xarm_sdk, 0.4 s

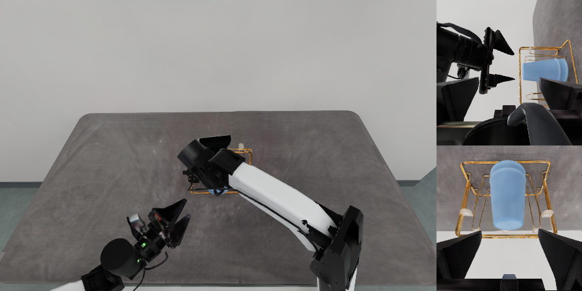R 347 1 208, 62 0 -79, 0 100 0, 77. L 217 81 213, 77 -64 0, -1 -1 -100, 88. Camera -49 -24 788, 65 2 -76, 1 -100 -2
right.set_servo_cartesian([347.4, 0.9, 208.2, 179.7, 38.2, 179.7])
right.set_gripper_position(735)
left.set_servo_cartesian([217.1, 80.7, 213.1, -89.8, -1.0, -130.0])
left.set_gripper_position(847)

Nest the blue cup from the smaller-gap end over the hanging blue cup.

finish()
